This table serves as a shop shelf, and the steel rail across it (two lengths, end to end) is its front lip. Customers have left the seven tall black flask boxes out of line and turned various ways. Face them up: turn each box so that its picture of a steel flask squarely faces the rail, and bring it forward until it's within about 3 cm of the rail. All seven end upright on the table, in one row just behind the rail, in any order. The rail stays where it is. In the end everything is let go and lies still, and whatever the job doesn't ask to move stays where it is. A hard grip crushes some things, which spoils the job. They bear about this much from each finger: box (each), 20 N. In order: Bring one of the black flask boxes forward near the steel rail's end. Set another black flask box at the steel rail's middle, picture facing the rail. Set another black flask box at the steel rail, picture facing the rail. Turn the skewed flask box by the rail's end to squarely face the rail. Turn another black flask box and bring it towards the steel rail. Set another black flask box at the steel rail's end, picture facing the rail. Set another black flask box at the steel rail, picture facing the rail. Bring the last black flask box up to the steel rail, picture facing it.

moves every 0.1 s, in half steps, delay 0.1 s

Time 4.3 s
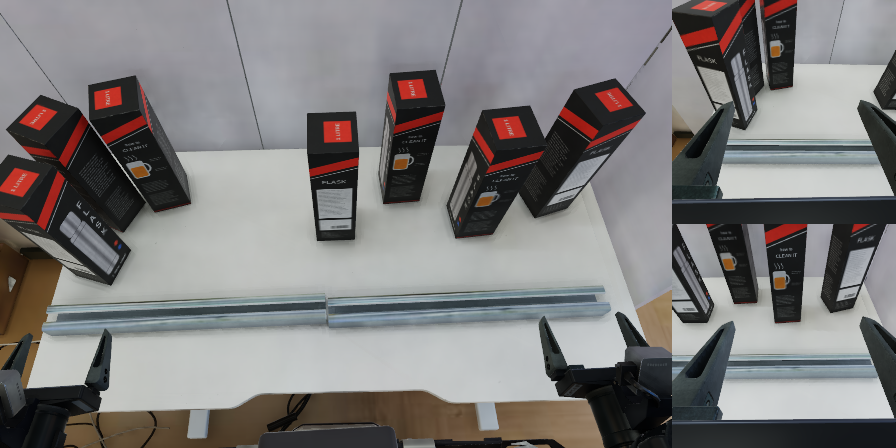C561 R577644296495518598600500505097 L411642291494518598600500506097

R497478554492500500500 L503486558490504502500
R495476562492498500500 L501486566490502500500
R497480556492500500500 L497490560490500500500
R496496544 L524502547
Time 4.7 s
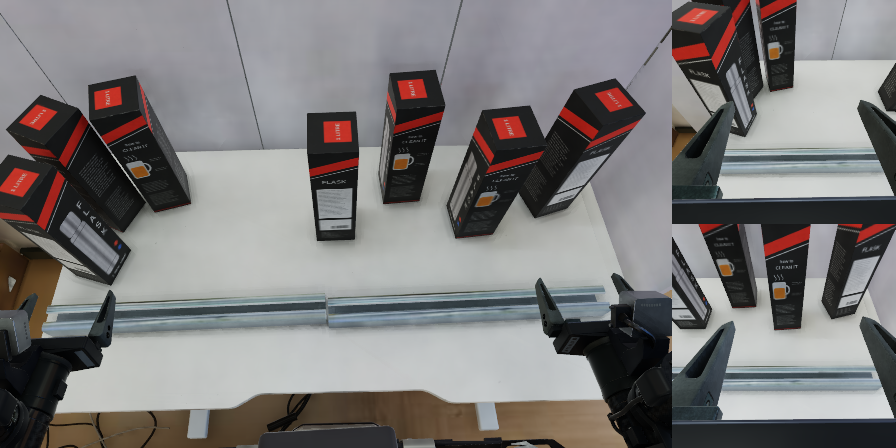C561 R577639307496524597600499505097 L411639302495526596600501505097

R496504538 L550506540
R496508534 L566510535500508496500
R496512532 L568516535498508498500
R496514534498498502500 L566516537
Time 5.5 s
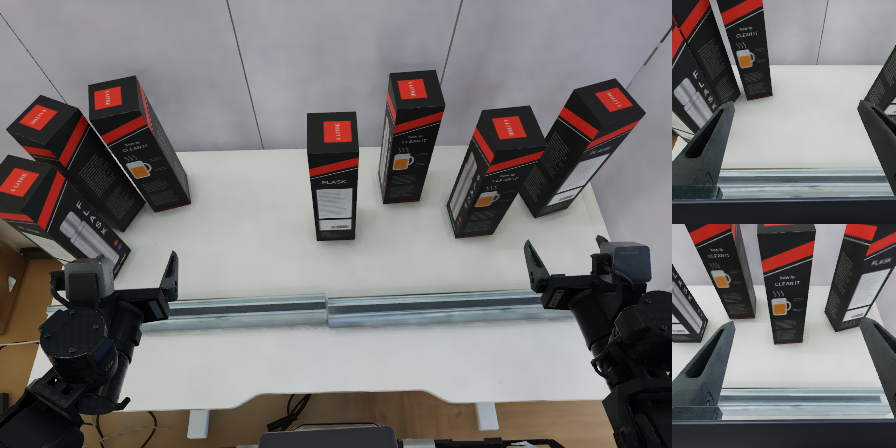C561 R576641321495524597600500505097 L430642317495527596600501505097

R494516532 L562516535
R496516534 L564514537
R496516532 L562514535
R496518532498496500500 L562514535
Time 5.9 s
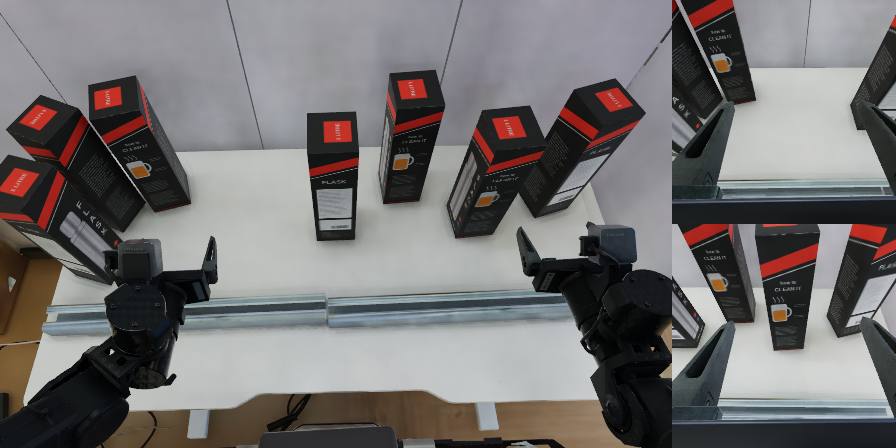C561 R576643327495525597600500506097 L442645324495527596600501505097

R496516534 L564512535
R499516530 L560514533
R496516532 L560514533
R494514534 L564514537
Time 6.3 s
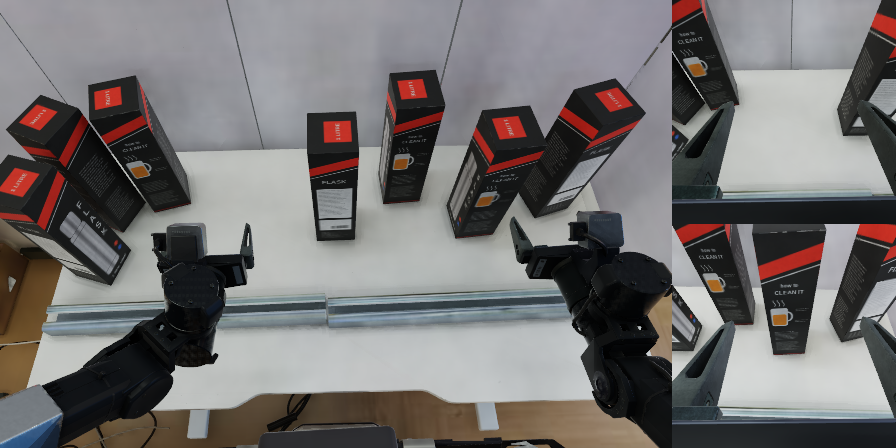C561 R576646333493525596600499507097 L453647331495527596600502504097

R494516532 L560512535502502498500
R494516532 L560514533
R494514534500496502500 L564514535
R494514532 L560514533
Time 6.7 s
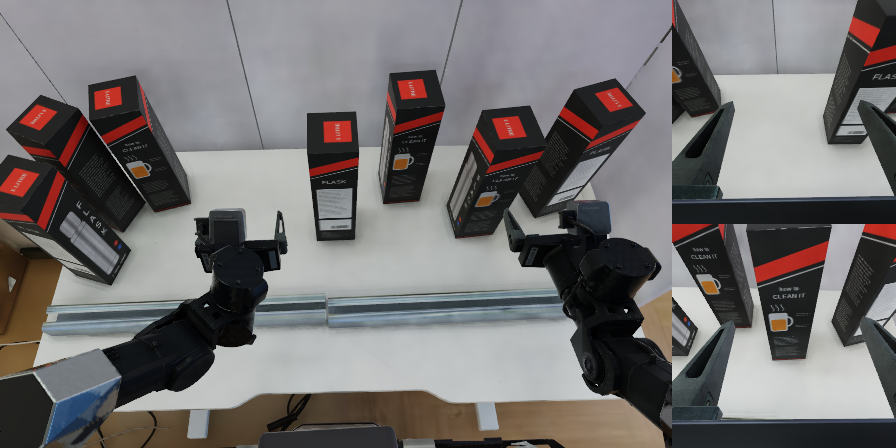C561 R575650339493526596600500508097 L465649337496526596600501504097

R496514532 L560516533
R496512534 L562516535
R494512532 L561514531
R494512534 L561518531
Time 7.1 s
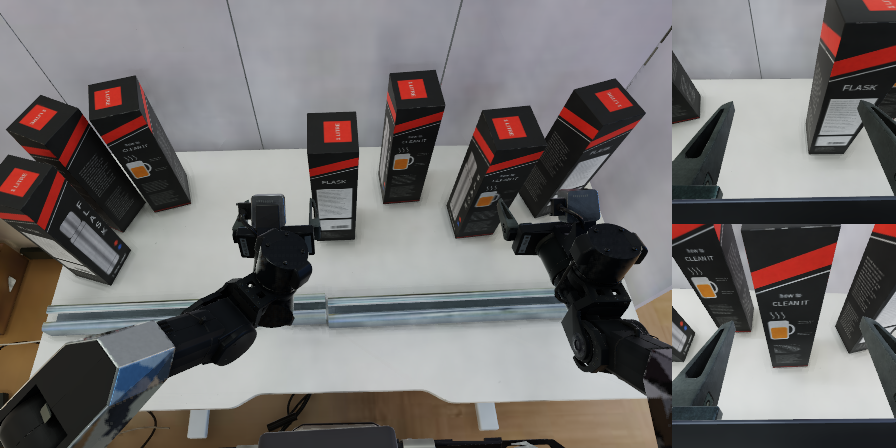C561 R575653345492526596600500508097 L477652344496526597600501504097

R494512534 L560514533
R494514532498498500500 L557514531
R495508520 L535510520
R495504516 L529508515
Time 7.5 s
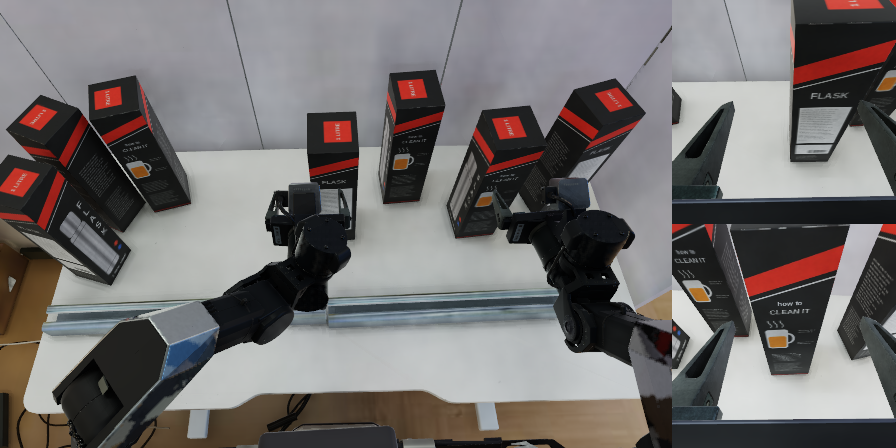C561 R575655351492527596600500509097 L487655350496526596600502503097

R495502516 L527506515
R495506516 L529506513
R495504514 L523508511
R495502512 L519506511
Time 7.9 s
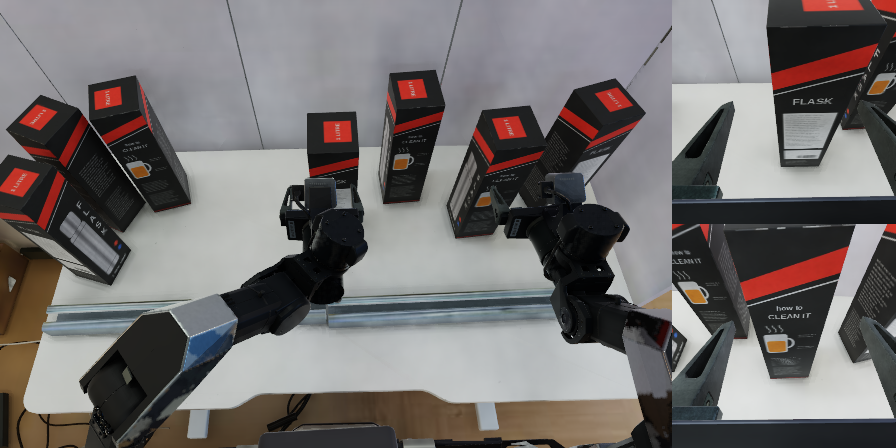C561 R575657354492527596600500509097 L492655353496526597600501503097

R496500510 L518504509
R496500508 L516504507
R496500508 L516506507
R496500508 L514506507
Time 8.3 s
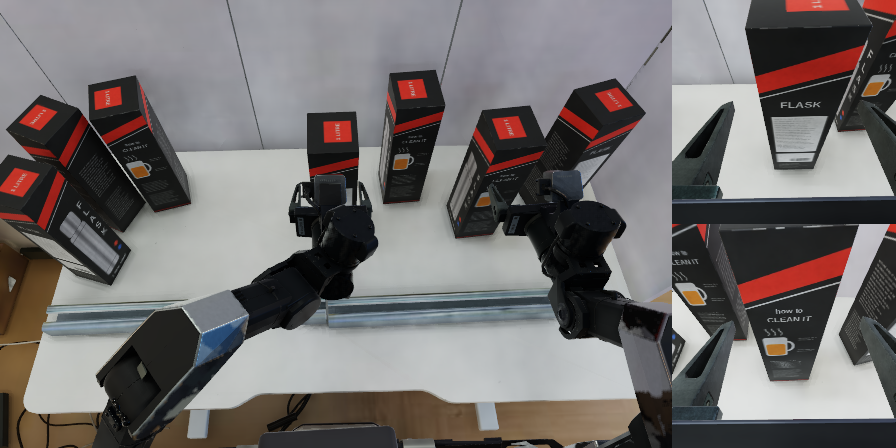C561 R575657355492528596600500509097 L495656354496526597600501503097

R496500508 L512504507
R496498506 L506502502
R496498502
R496496502
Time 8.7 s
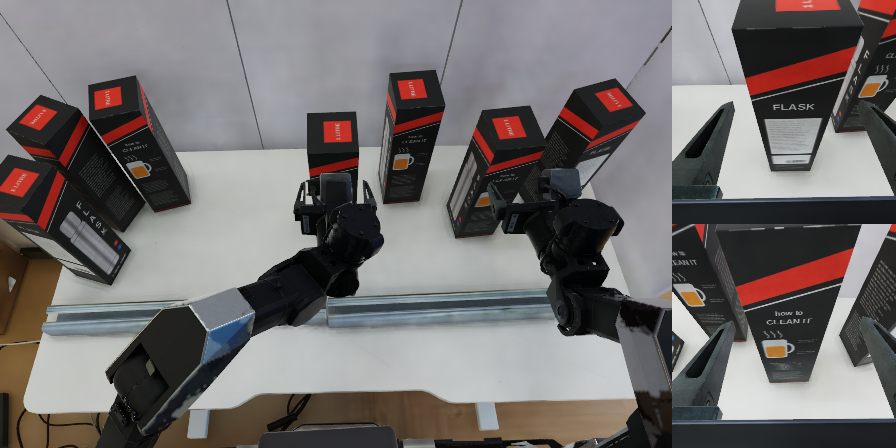C561 R575658356492528596600500509097 L497656355496526597600501503097

R496496502
R496498500
R496498500
hold
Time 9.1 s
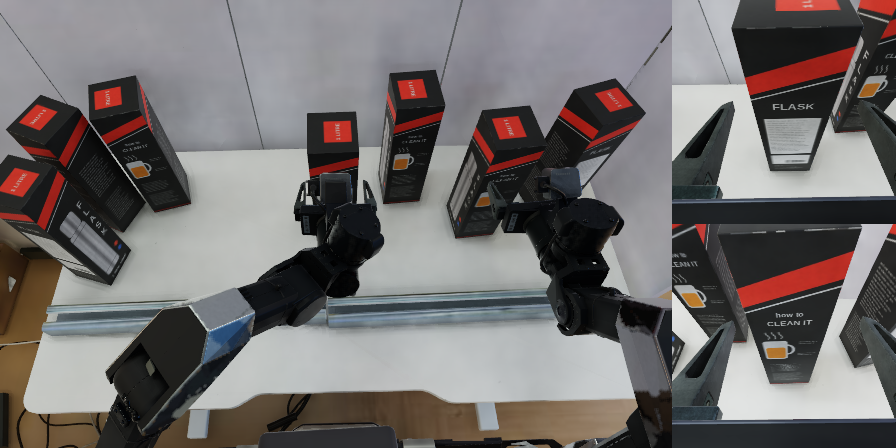C561 R574658357492527596600500509097 L497656355496526597600501503097

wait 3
R490500510500494500500 L497506516
R481500521500490500500 L492512532
R484506545 L489514556
R489510558 L489510568
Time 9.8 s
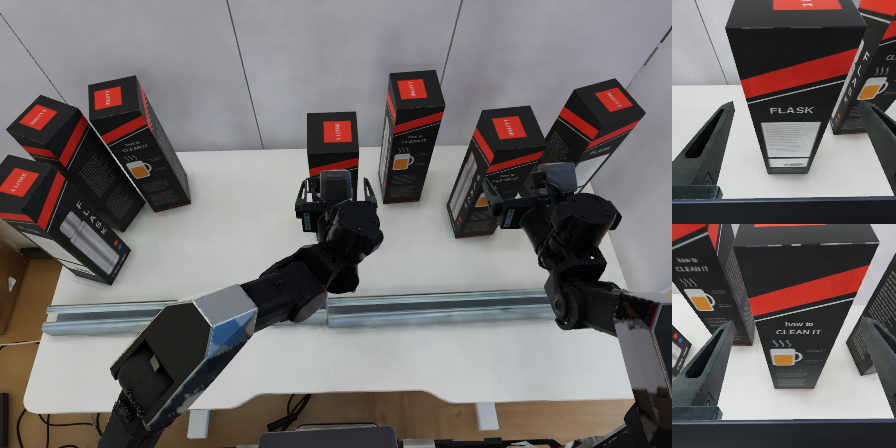C561 R572657360488526596599500513097 L497658358497526597600500503097

R491512556 L491508562
R494510546 L494506548
R494508538 L496506538
R497506530 L495502530
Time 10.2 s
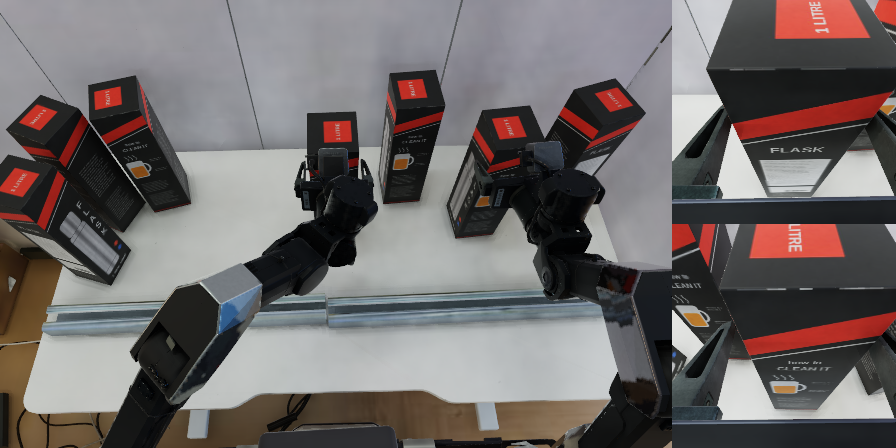C561 R570658369487526596599500514097 L496659369497526597600500504097

R497506524 L495502526
R497504520 L495502522
R497506516 L497504518
R497506516 L495504518
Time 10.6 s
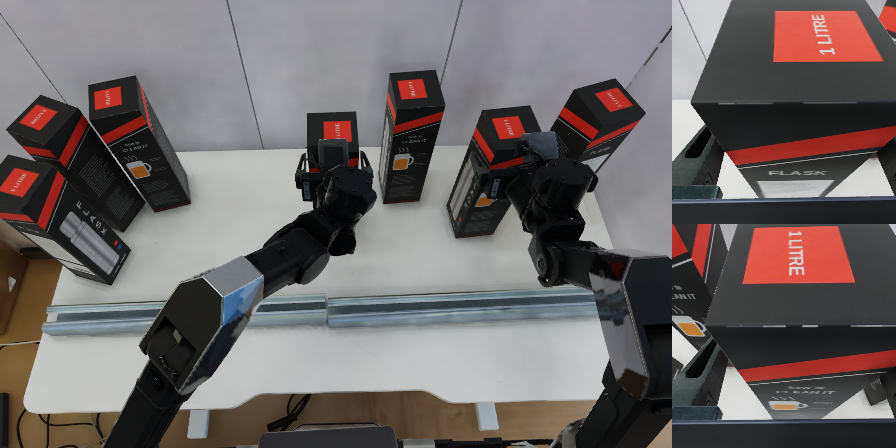C561 R570658374487526596599500513097 L496659373497526597600499504097

R497506516 L495502518
R497506516 L495502518
R500504510 L495502512
R500504504 L496502508
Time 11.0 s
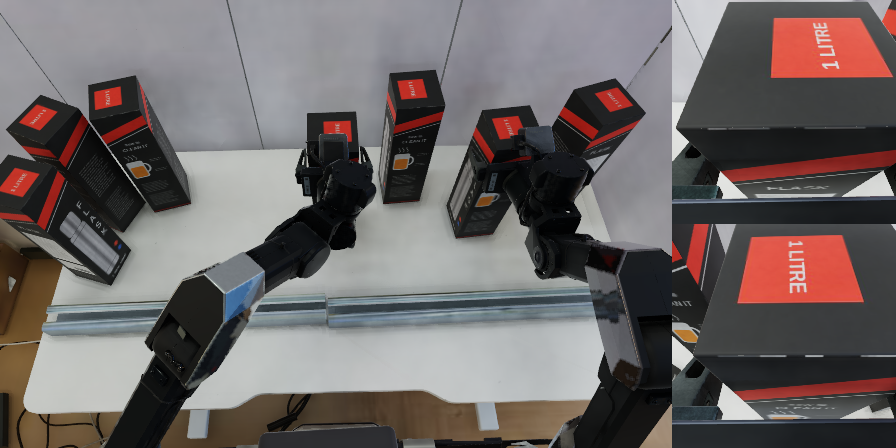C561 R570659377487526596599500513097 L496659375496526597600500504097

L496502504
L496502504
L496502504
L496502504
L496502504
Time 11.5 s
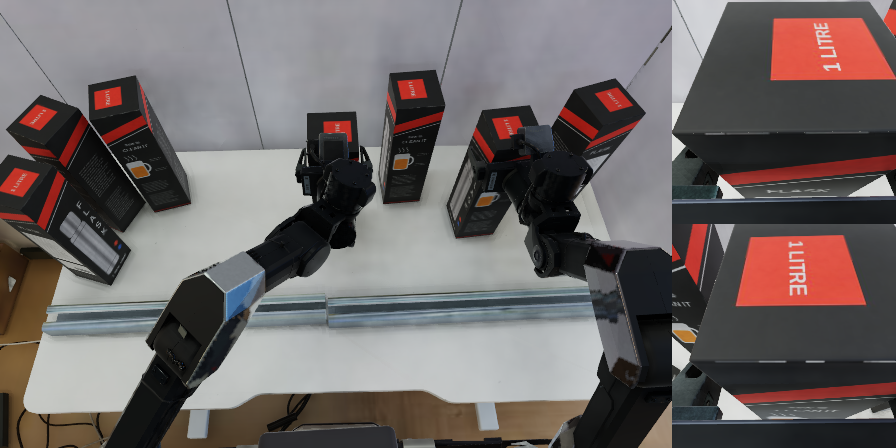C561 R570659377487527596599500513097 L496660376496526597600500504097

hold
hold
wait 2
R500500500500500500494 L500500500500500500494
R500500500500500500494 L500500500500500500494
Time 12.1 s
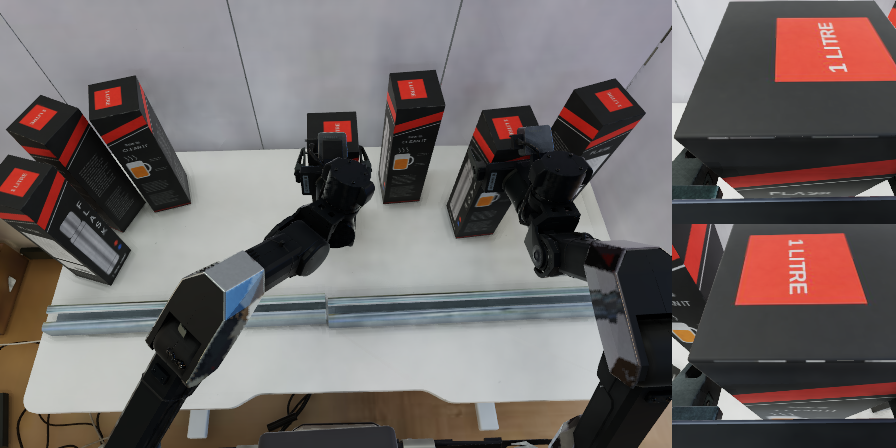C561 R570659377487527596599500513096 L496660376496526597600500504096

R500500500500500502488 L500500500500500500488
R500502500500500502488 L500500500498500500488
R500502500500500500488 L500500500500500500488
R500502500500500500488 L498500500500500500488
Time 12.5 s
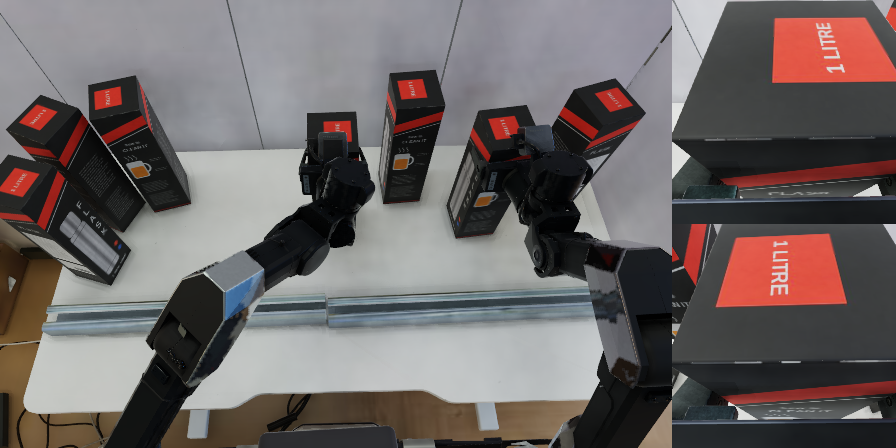C561 R570659377487527596599500513085 L496660376497526596600500503084

R500502500500500500494 L500498500500500500494
R500502500500500500494 L498498500500500500494
R500472500500500500494 L500472500500500500494
R500444500500500500504 L500444500500500500504
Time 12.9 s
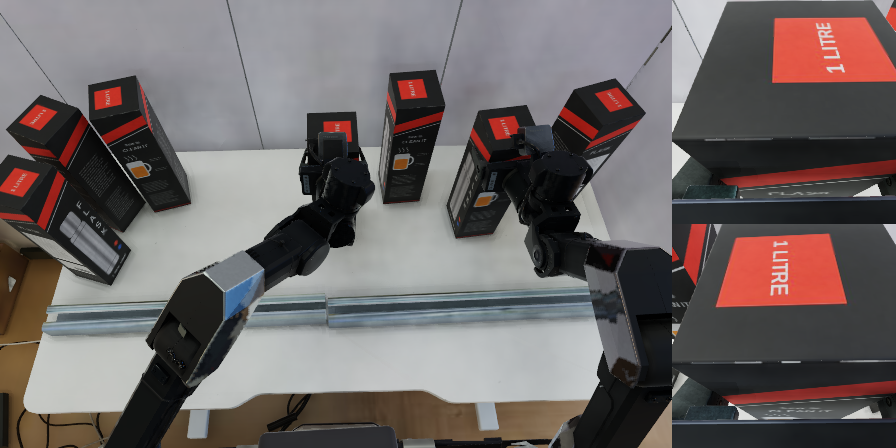C561 R570659377488527595599500513084 L496660376497527596600500503084

R498450498 L500450500
R498454500510500500500 L500458500506500494500
R500456502514500501500 L500462500508500492500
R500456502514500501500 L500462500508500492500
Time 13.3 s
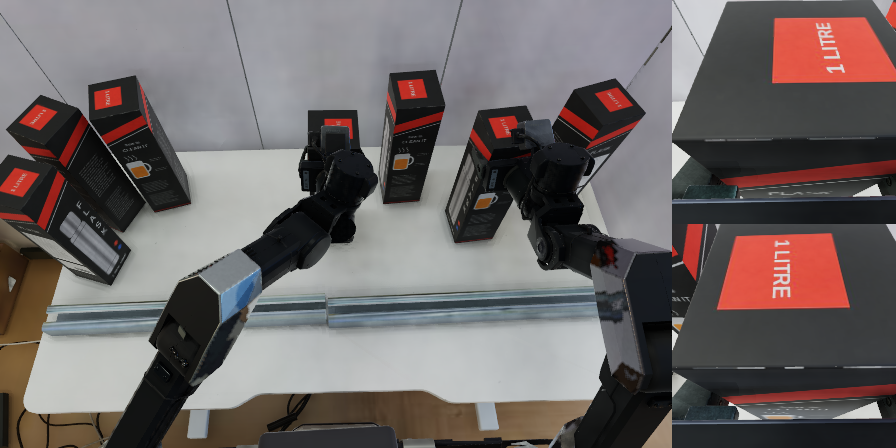C561 R570659377487533593599500513084 L496659376496531595600504503084

R500456502514500501500 L500460500508500492500
R500456502514502501500 L500460500508500492500
R502462502510502500500 L500464500508498494500
R500476502506500500500 L500474500506500496500
